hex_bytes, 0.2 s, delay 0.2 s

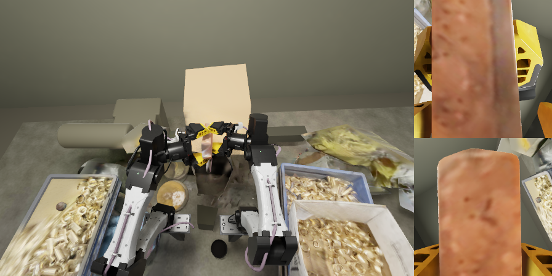R 1 574 381, -93 21 32, 3 88 -48, 54. L -4 539 332, 92 17 36, -1 -90 44, 85. Camera 1120, -1 84 55, 100 1 0

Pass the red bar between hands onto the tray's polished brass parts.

8017E47F38118167FF97A7F98047FC80C7F6807975
